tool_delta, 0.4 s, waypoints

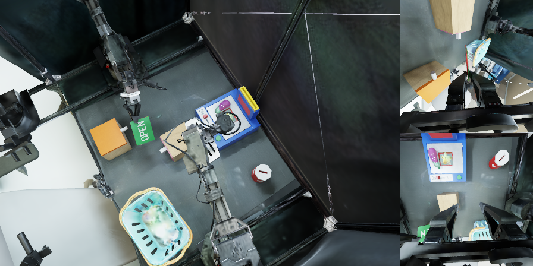R 27 916 247, 24 96 14, 50 1 -87, 51. L -246 987 359, 22 58 -78, 45 -77 -45, 4. Camera 1193, 0 95 30, 100 0 0

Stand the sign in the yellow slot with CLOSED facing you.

R500500500500500500499 L554546516540526521496
